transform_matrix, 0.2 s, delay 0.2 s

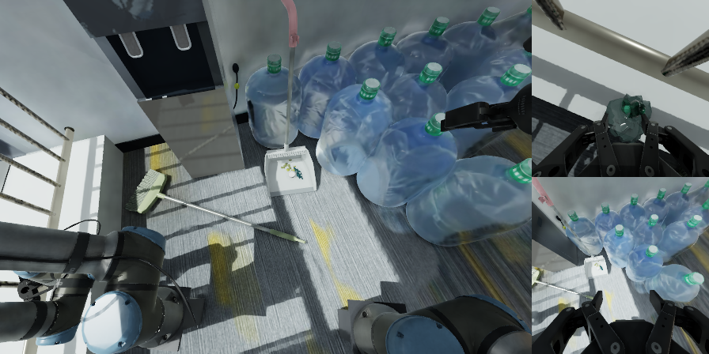R 381 -375 726, 49 1 -87, 2 -100 0, 88. L 64 706 184, -15 30 -94, 73 68 10, 61. Camera 75 -31 1065, 47 7 -88, 7 -100 -5
right matrix: 0.872 0.015 0.490 0.381 0.013 -1.000 0.008 -0.375 0.490 0.000 -0.872 0.726; gripper: 0.088
left matrix: -0.667 0.729 -0.154 0.064 0.670 0.678 0.303 0.706 0.326 0.099 -0.940 0.184; gripper: 0.061

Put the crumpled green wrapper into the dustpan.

left matrix: -0.668 0.728 -0.154 0.066 0.669 0.679 0.303 0.703 0.325 0.099 -0.940 0.202; gripper: 0.020
